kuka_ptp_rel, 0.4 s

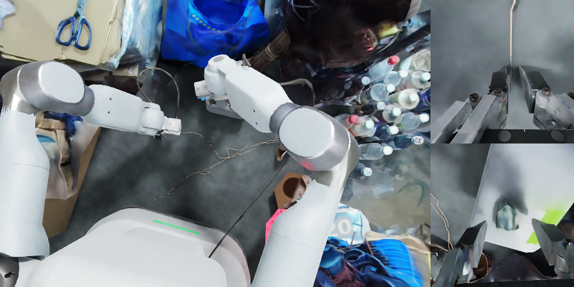R joints -155 -85 73 67 33 -28 -46, 513 -77 160, 7 -16 -98, 91 42 -1, 54. L joints 166 73 -58 -79 -76 24 2, 348 160 12, -1 0 -100, -99 -14 1, 15. Camera 277 -67 1203, 6 1 -100, 26 -97 0

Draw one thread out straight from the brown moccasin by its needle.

R: PTP_REL {A1 -0.08, A2 0.08, A3 0.18, A4 0.01, A5 -0.22, A6 -0.06, A7 -0.10}
R: GRIP(54.3)
L: PTP_REL {A1 0.12, A2 0.12, A3 0.12, A4 0.72, A5 0.15, A6 -0.36, A7 1.15}
L: GRIP(9.1)
